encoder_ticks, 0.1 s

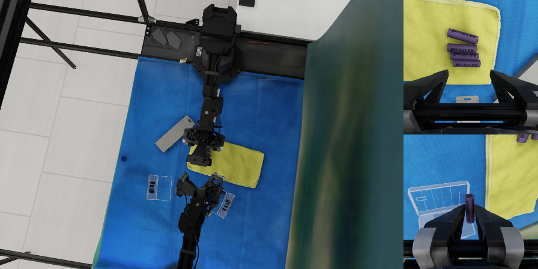R joints -3 11 28 -24 37 -61, 77 -69 56, 28 26 -93, 21 93 32, 13. L joints 1 6 29 -3 43 4, -2 94 55, -2 -18 -98, -100 4 1, 65. Camera 25 -94 1302, -3 18 -98, 99 16 0
2012,2174,2367,1774,2466,1359,13,2055,2121,2382,2017,2540,2094,65

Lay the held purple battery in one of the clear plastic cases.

2013,2182,2373,1760,2459,1367,6,2062,2122,2378,2018,2542,2092,67
